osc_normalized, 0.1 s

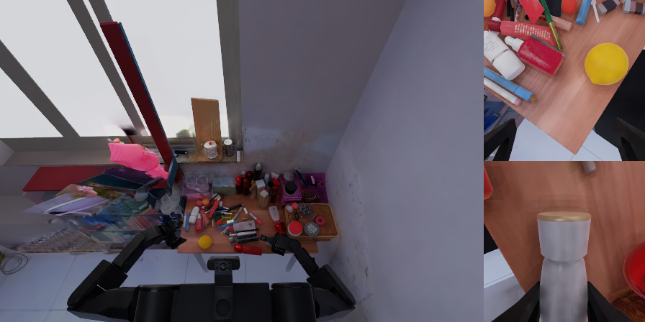R 328 -237 29, 27 4 -96, 91 -32 24, 37. L 356 280 133, 33 -47 -82, -82 -57 0, 85. Camera -74 -65 1241, 64 1 -77, -1 -100 -2

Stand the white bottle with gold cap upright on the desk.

[-0.001, 0.008, 0.034, 0.046, -0.028, 0.005, 0.48, 0.000, 0.000, 0.000, 0.000, 0.000, 0.000, -0.73]
